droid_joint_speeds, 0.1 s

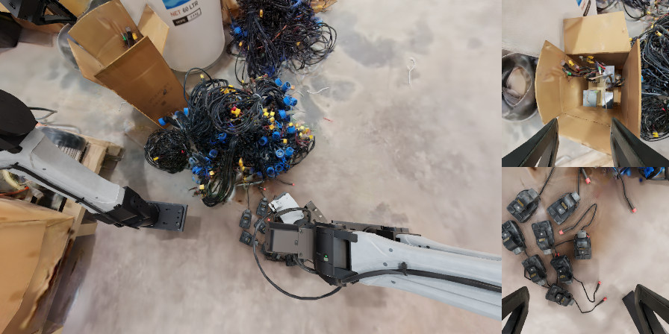R joints 90 83 35 -37 7 47, 19 -103 189, 12 11 -99, 68 -73 1, 98. L joints 25 116 133 -80 18 65, 435 473 466, 52 -10 -85, -61 -74 -29, 50. Camera 49 -2 738, 23 7 -97, 10 -99 -4

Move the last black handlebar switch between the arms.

done
